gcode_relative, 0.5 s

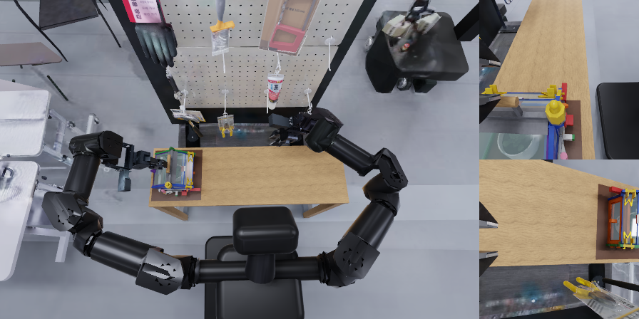R 496 -112 312, -1 50 -87, 100 3 0, 25. L 392 370 317, 1 -65 -76, 1 76 -65, 30. Camera 63 48 1354, 32 -1 -95, -3 -100 0

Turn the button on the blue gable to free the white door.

T1 G91 G1 X0.0 Y0.0 Z0.0 A0.0 B0.0 C0.0 S25.6
T2 G91 G1 X-53.1 Y-28.3 Z21.7 A17.1 B-4.2 C0.8 S29.7
